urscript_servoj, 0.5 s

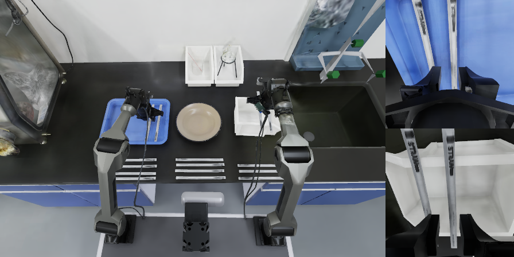R joints 1 121 -113 -3 71 7, 488 -301 157, 29 -6 -96, 10 99 -3, 25. L joints -7 131 -111 -2 68 0, 486 226 60, 14 -4 -99, 11 99 -3, 27. Camera -82 -7 970, 49 2 -87, 1 -100 -1
servoj([0.0144, 2.1099, -1.9707, -0.0604, 1.2469, 0.1276]) # right
rq_move(181) # right
servoj([-0.1267, 2.2886, -1.9378, -0.0415, 1.1803, -0.0066]) # left
rq_move(175) # left

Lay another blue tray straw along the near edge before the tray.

servoj([0.0020, 2.0810, -1.9853, -0.0150, 1.2045, 0.0593]) # right
rq_move(179) # right
servoj([-0.1302, 2.2858, -1.9499, -0.0052, 1.1817, -0.0591]) # left
rq_move(171) # left
